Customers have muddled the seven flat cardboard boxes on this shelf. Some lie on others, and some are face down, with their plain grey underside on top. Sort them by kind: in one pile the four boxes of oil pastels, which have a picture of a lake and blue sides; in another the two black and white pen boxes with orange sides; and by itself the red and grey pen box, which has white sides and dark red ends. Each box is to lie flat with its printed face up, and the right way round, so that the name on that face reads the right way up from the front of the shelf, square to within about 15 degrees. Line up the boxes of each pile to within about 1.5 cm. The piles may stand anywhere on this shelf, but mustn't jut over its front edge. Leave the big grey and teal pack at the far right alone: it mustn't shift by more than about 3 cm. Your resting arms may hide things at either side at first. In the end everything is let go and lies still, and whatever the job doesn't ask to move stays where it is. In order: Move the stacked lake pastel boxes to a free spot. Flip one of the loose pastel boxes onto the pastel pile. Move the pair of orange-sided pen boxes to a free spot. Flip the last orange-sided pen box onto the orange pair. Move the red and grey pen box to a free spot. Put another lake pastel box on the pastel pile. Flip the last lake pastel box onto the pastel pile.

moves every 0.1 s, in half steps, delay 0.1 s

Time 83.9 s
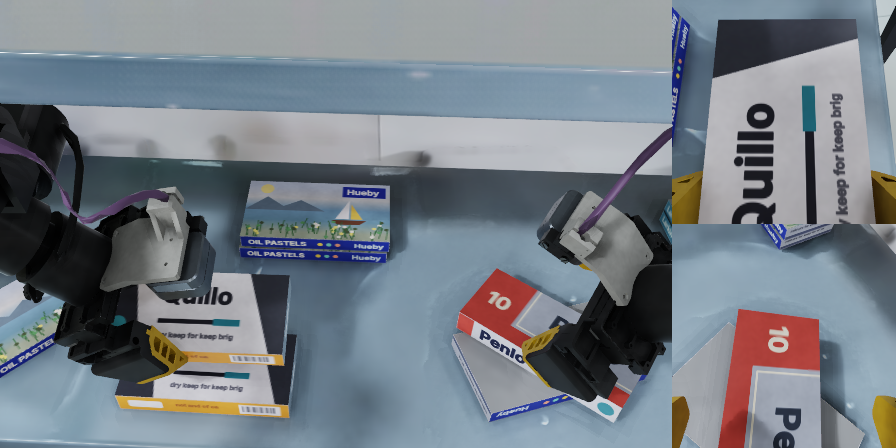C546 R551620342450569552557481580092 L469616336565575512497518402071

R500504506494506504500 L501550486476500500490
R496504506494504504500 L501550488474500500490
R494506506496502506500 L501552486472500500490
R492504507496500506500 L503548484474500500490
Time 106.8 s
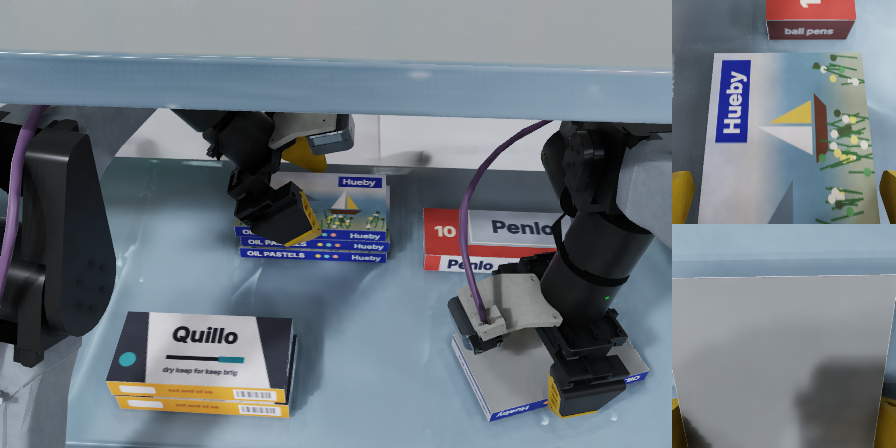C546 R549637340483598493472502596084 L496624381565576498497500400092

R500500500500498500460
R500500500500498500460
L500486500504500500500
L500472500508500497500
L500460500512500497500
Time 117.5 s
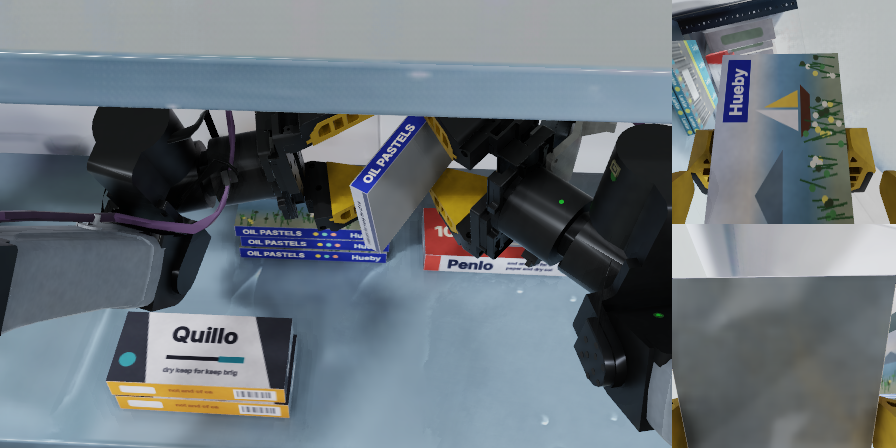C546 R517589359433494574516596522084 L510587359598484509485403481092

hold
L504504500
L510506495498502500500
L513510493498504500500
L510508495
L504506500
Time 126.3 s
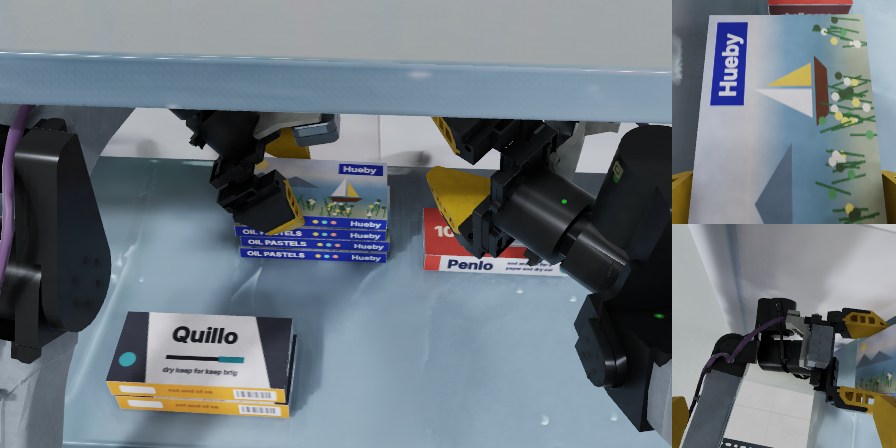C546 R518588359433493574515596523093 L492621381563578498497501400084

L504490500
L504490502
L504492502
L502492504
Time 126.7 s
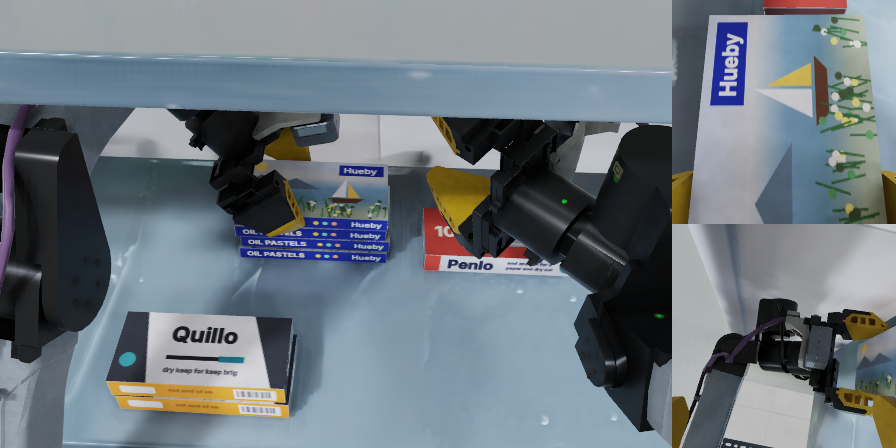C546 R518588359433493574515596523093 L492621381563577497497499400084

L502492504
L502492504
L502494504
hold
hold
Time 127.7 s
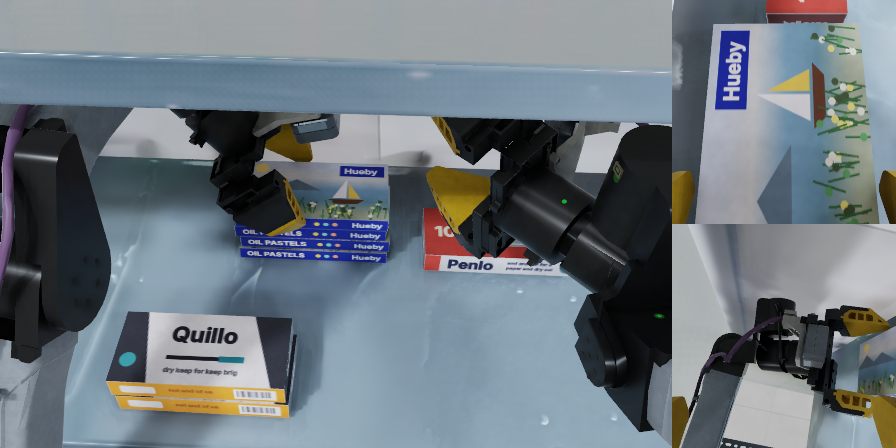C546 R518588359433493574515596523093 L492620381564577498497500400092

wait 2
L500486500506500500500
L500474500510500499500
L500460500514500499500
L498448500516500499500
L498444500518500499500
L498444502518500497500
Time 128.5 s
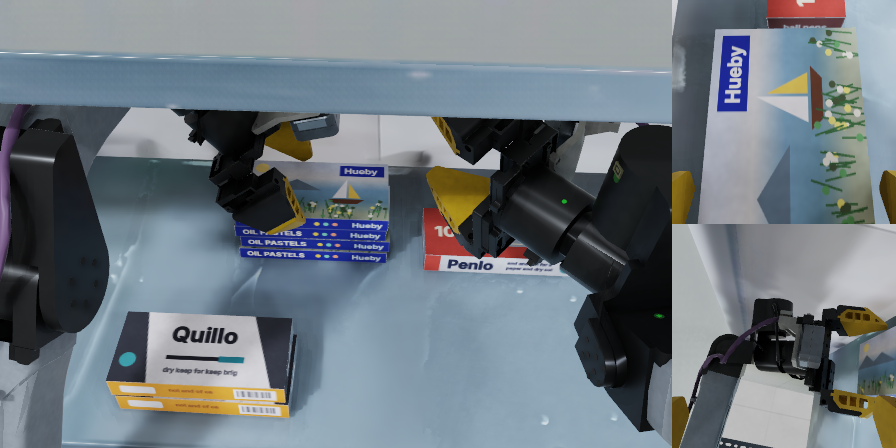C546 R518588359433493574515596523093 L492619381564577499497502400092

L498448502518502495500
L500450502517502491500
L502450498520506478500
L500448496525510466500
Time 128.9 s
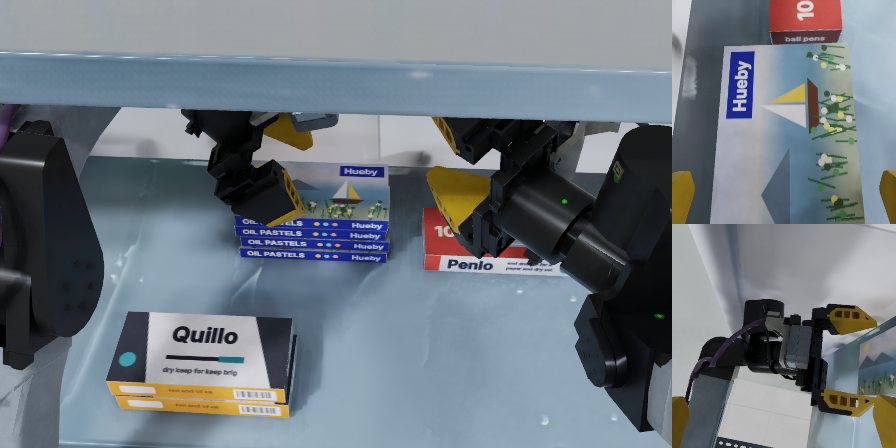C546 R518588359433493574515596523093 L493615381566575501496505400092

L497452492529512458500
L498456496532514453500
L502458498536516451500
L504456500538516449500
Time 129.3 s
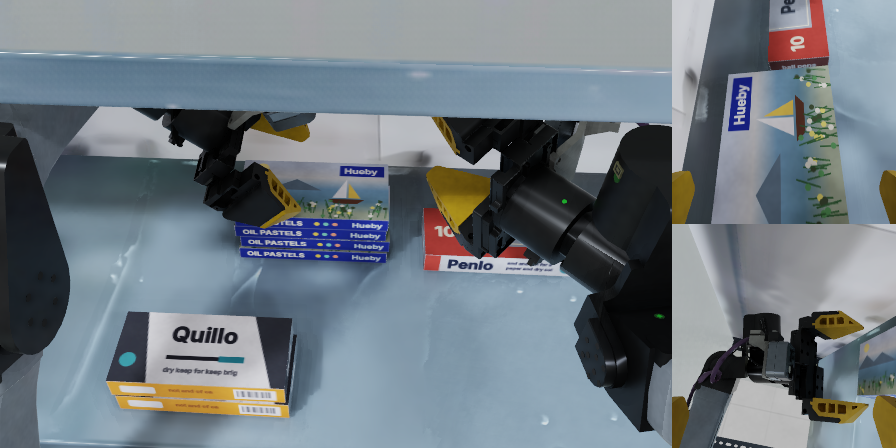C546 R518588359433493574515596523093 L491612378579562504494513401092

L504454498540516447500
L502452494540514447500
L499450490542514447500
L497448486542512447500
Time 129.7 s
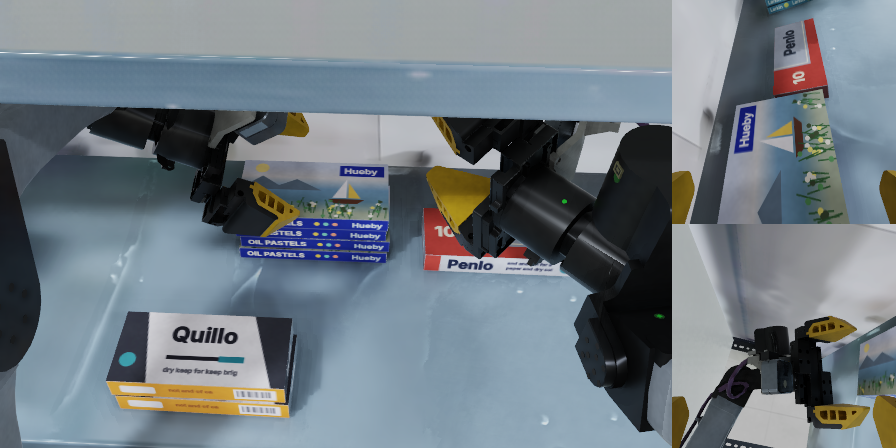C546 R518588359433493574515596523093 L491611377591541505494525403092

L493450483540508453500
L490452481539506459500
L484456477532500473500
L480460473529494486500
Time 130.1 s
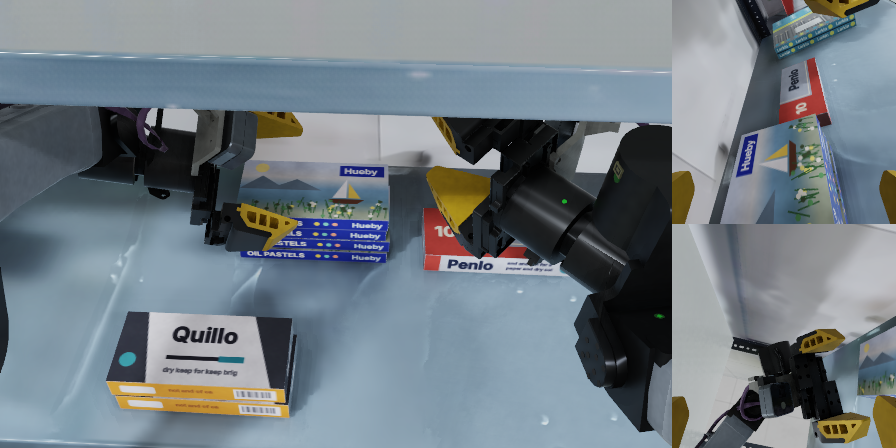C546 R518588359433493574515596523093 L490609373598520506498539408092

L473470466520486504500
L471482462514480521500
L478490476508482521500
L476512478500478530500
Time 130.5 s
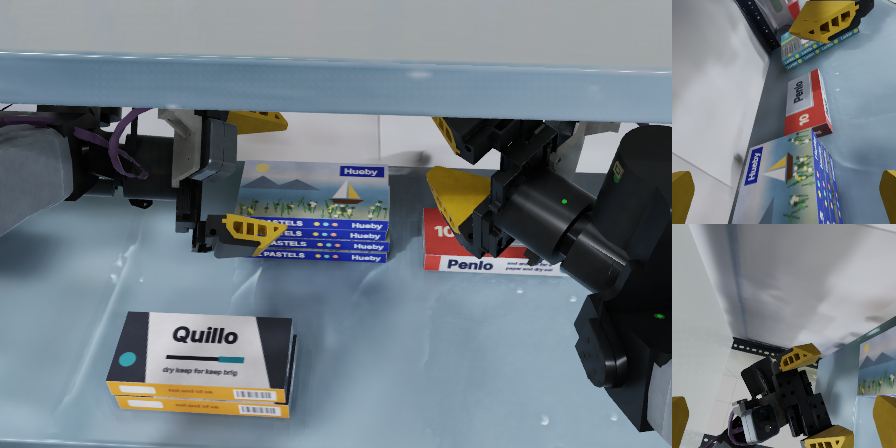C546 R518588359433493574515596523093 L488604367598518512502549413092

L474532478493476537500
L474538480491478535500
L476532478491480535500
L478532478492482533500
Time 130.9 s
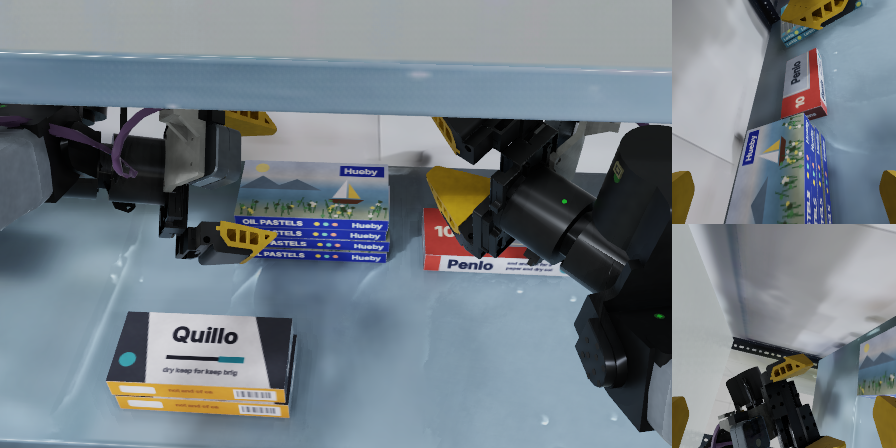C546 R518588359433493574515596523093 L485604364593530520503549413092

L480530477492482533500
L483524483494486527500
L485524483494488527500
L486526481494490527500
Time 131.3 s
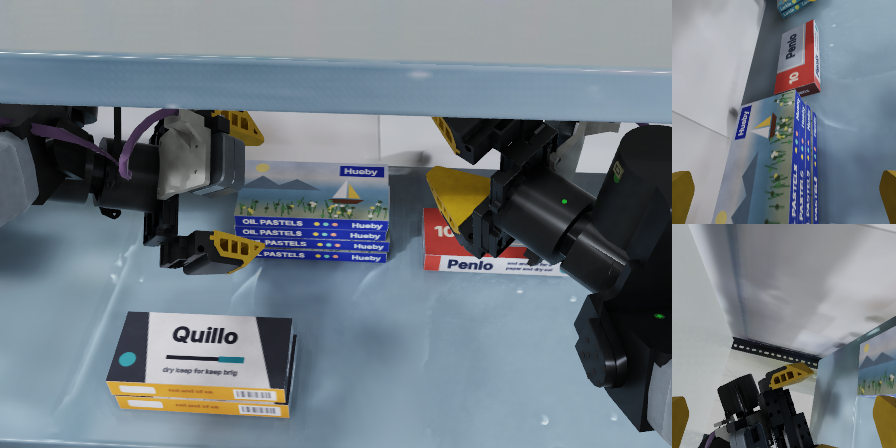C546 R518588359433493574515596523093 L483605362587541526504548412092

L489520483496492522500
L489512483498492522500
L489510485500492522500
L491508489499494518500
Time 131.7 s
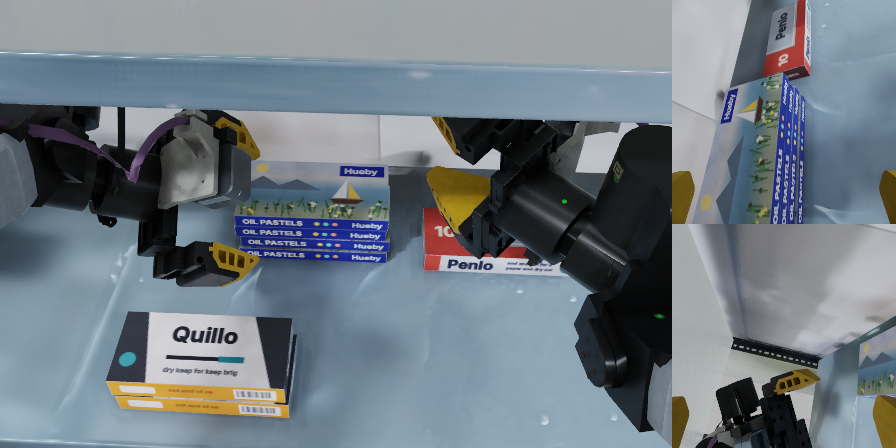C546 R518588359433493574515596523093 L482607360583549528503545411092

L493504492501496514500
L494500494503496510500
L496498496505498508500
L498496496505498508500
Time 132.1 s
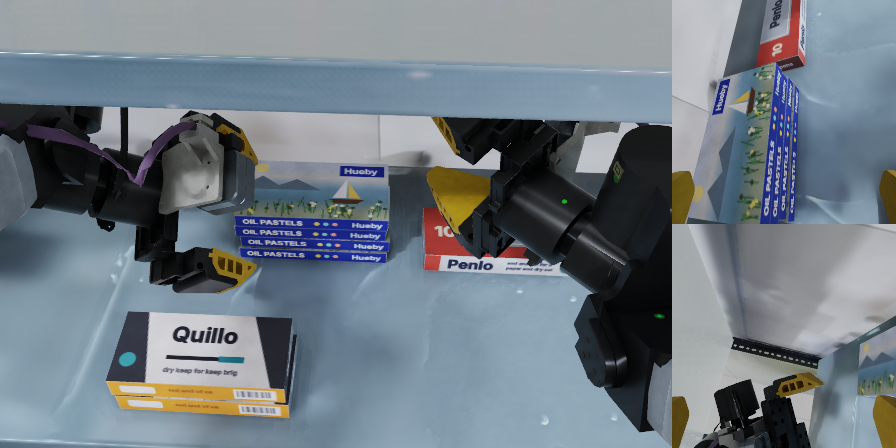C546 R518588359433493574515596523093 L481608359580552528503544410092

L498496496504498506500
hold
hold
hold
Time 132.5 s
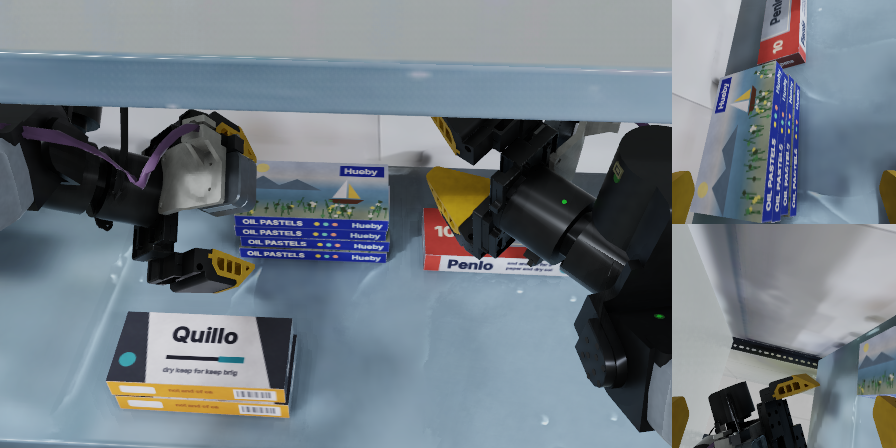C546 R518588359433493574515596522093 L481608359579554530503546411092

hold
hold
hold
hold
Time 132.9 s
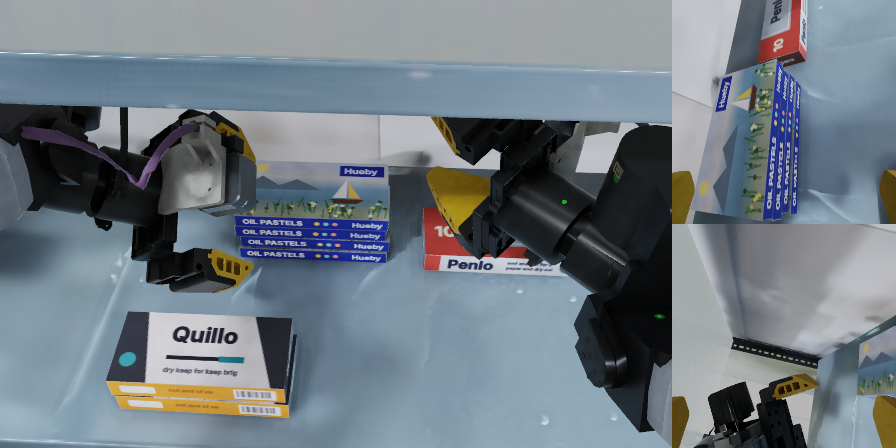C546 R518588359433493574515596522093 L481608359578554531503546411092

hold
hold
hold
hold
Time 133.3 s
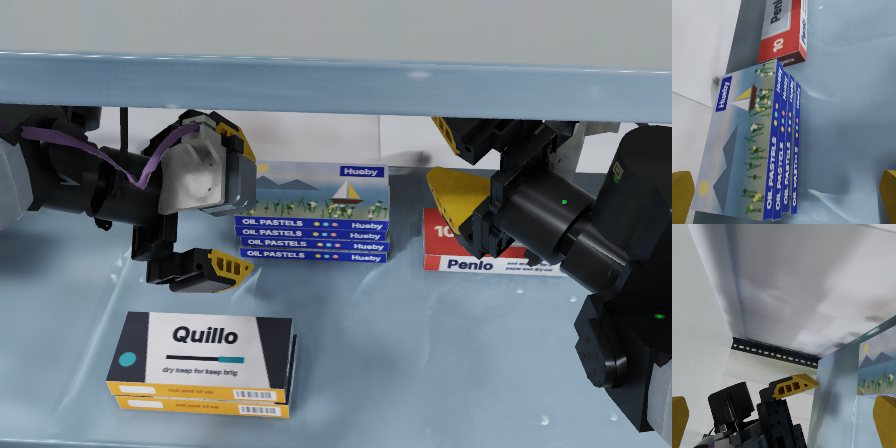C546 R518588359433493574515596522093 L481608359578554531503546411092

hold
hold
hold
hold
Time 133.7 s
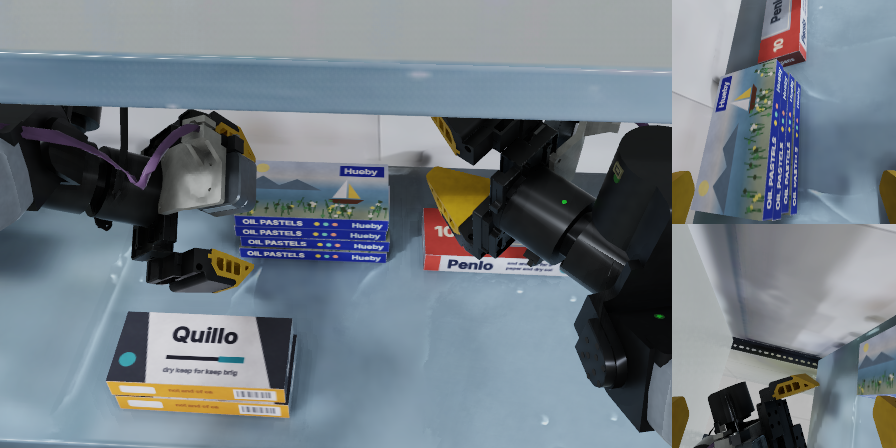C546 R518588359433493574515596522093 L481608359578554531503546411092

done
